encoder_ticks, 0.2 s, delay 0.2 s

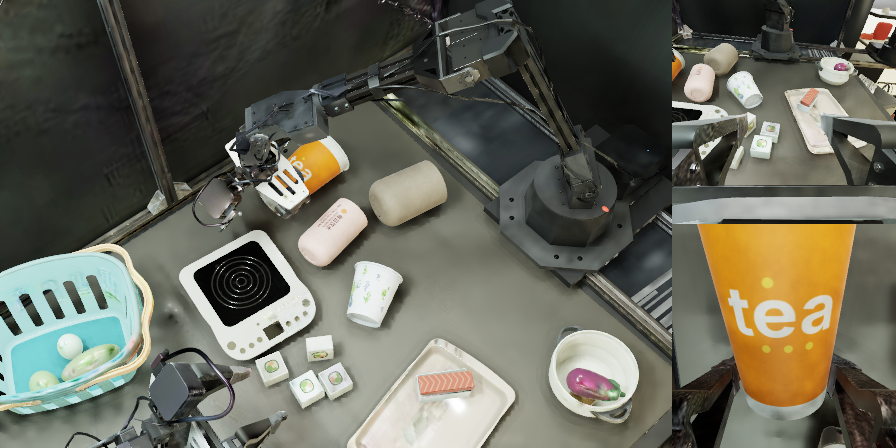R joints -40 30 -2 -10 63 -37, 315 -133 22, 8 -9 -99, -100 -6 -8, 60. L joints 9 -23 67 29 -28 -26, 11 110 170, -8 -95 -30, -99 5 11, 65. Camera -326 263 1099, 42 -34 -84, -63 -77 0
1594,2388,2022,1934,2770,1626,60,2148,1782,2815,2383,1730,1750,65

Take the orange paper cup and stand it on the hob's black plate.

1611,2308,1990,1944,2883,1632,50,2138,1811,2753,2397,1800,1724,42
